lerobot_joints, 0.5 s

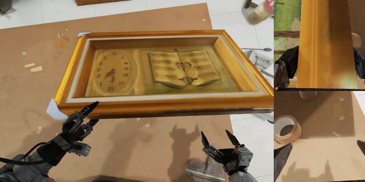R joints -89 32 3 111 53 -7 22, 360 -279 168, 71 14 -69, 18 -98 -1, 101. L joints 92 -38 -15 -110 36 -5 0, 395 172 258, 75 -52 -41, -52 -9 -85, 66. Camera 436 52 701, 8 0 -100, 13 -99 1
{"right_j1.pos": -89.0, "right_j2.pos": 31.6, "right_j3.pos": 3.3, "right_j4.pos": 110.8, "right_j5.pos": 52.8, "right_j6.pos": -7.0, "right_j7.pos": 22.4, "right_grip.pos": 100, "left_j1.pos": 92.3, "left_j2.pos": -38.4, "left_j3.pos": -14.7, "left_j4.pos": -110.0, "left_j5.pos": 36.2, "left_j6.pos": -5.4, "left_j7.pos": 0.3, "left_grip.pos": 65}

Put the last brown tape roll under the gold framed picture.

{"right_j1.pos": -94.5, "right_j2.pos": 28.4, "right_j3.pos": 5.4, "right_j4.pos": 112.5, "right_j5.pos": 51.6, "right_j6.pos": -4.2, "right_j7.pos": 21.7, "right_grip.pos": 100, "left_j1.pos": 93.9, "left_j2.pos": -43.0, "left_j3.pos": -10.9, "left_j4.pos": -104.0, "left_j5.pos": 45.8, "left_j6.pos": -6.9, "left_j7.pos": -10.5, "left_grip.pos": 28}
